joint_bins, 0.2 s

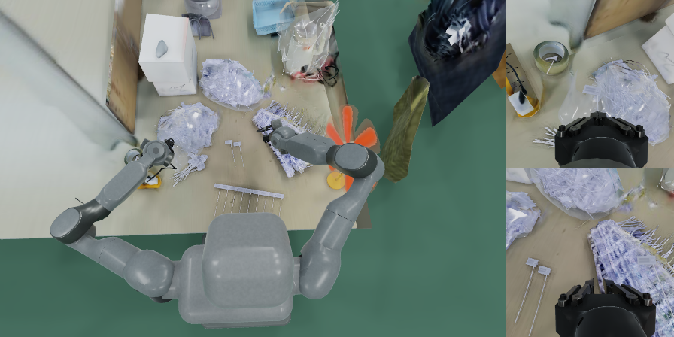R joints 49 60 -113 88 137 -16 19, 648 -141 120, 49 16 -86, 31 -95 1, 19. L joints -10 -28 47 -103 -147 -14 -74, 563 329 176, 47 17 -86, 80 -49 34, 1. Camera 9 -39 1346, 36 -2 -93, -3 -100 1

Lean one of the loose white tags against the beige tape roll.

124 136 133 130 138 133 140 54 128 134 123 141 113 138 130 0
